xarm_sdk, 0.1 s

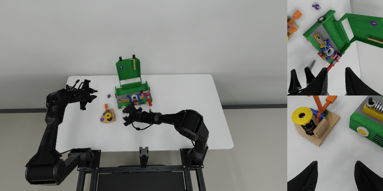R 242 84 97, 37 56 -74, 76 -64 -11, 45. L 278 239 317, 54 -34 -77, 74 -25 63, 19. Camera -126 -9 991, 50 -1 -87, -2 -100 1
right.set_servo_cartesian([242.2, 83.8, 97.4, -171.8, -41.4, 44.6])
right.set_gripper_position(386)
left.set_servo_cartesian([277.6, 238.6, 316.7, 141.0, 6.9, 66.1])
left.set_gripper_position(165)

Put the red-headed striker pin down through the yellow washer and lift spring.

right.set_servo_cartesian([242.9, 17.8, 83.4, -174.4, -37.7, 32.8])
right.set_gripper_position(364)
left.set_servo_cartesian([277.5, 238.6, 316.7, 141.0, 6.9, 66.1])
left.set_gripper_position(163)
